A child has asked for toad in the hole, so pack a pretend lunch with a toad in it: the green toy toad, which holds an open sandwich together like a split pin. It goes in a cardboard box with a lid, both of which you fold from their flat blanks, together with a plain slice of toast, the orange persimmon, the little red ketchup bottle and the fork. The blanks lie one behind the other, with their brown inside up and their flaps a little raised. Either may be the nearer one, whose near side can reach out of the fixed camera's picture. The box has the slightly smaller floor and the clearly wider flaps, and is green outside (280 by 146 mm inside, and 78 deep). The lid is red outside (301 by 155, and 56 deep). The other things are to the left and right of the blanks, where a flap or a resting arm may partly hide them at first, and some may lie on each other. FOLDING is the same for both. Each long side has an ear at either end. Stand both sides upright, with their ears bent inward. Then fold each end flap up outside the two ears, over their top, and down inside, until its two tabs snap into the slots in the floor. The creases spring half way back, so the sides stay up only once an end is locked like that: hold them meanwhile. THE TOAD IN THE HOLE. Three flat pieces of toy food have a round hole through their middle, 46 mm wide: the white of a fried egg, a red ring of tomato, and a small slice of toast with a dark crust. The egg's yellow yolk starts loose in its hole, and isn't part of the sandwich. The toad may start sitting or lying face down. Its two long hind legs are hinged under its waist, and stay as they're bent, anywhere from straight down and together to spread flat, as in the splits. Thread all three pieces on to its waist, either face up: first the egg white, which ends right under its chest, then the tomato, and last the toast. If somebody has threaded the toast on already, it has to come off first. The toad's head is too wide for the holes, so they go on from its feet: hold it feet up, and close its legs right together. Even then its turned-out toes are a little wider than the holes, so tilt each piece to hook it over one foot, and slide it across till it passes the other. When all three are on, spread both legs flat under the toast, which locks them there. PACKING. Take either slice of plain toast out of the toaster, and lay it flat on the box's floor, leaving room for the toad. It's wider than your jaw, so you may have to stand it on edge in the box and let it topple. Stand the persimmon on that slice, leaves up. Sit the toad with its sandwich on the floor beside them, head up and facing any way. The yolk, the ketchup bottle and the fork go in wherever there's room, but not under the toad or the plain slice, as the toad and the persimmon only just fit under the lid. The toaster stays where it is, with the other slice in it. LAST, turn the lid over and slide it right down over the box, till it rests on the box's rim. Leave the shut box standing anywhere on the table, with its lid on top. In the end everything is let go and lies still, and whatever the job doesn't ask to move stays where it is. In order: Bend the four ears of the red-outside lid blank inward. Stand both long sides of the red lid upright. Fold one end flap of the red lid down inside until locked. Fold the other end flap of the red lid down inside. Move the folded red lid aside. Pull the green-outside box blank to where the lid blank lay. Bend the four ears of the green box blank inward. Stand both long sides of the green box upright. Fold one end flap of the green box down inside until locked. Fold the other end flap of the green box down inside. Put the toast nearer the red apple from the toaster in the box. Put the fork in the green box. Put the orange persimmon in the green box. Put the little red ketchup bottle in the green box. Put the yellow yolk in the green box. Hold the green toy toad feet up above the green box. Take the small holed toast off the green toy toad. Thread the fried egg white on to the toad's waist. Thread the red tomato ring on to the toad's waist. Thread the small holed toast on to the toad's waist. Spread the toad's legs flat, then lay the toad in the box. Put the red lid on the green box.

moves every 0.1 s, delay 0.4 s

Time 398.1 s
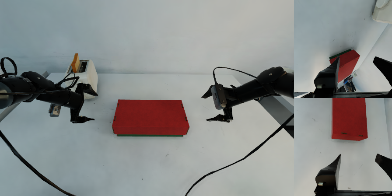C543 R565598338456584533501464593099 L446597338537581546499451587099

R517501498500501496500
R517501498500501496500
R517500498500501496500
R517501498500501496500
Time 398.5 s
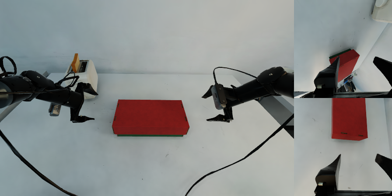C543 R565598337456584533501464593099 L446597338538581545499451587099

R517501498500501496500
R517501498500501496500
R517501498500501496500
R517501498500501496500
R514500499500501496500
R508499499
R504499500
R502499500
R502499500
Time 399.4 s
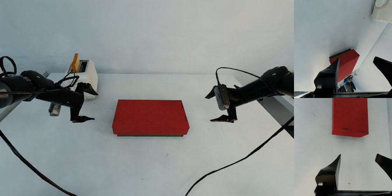C543 R568599337459585533501464593099 L446597338538581545499451587099

done
